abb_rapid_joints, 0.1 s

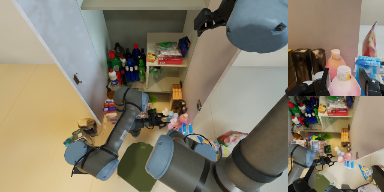R joints 61 -115 50 -49 -76 -28, 251 -237 1168, 47 2 -88, 3 -100 -1, 88. L joints -113 -181 -101 88 37 10, 352 -202 292, 23 -96 -13, -97 -23 0, 49. Camera -169 -44 1474, 53 3 -85, 3 -100 -2
T_ROB_R: MoveAbsJ [61.1,-115.3,50.2,-49.2,-75.6,-28.5], vmax, fine, tool0;
T_ROB_R: g_MoveTo 87.6;
T_ROB_L: MoveAbsJ [-112.7,-180.9,-100.6,88.4,36.7,9.6], vmax, fine, tool0;
T_ROB_L: g_MoveTo 48.9;

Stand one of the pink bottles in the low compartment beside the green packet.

T_ROB_L: MoveAbsJ [-116.4,-183.4,-94.1,85.4,40.2,8.3], vmax, fine, tool0;
T_ROB_L: g_MoveTo 48.6;
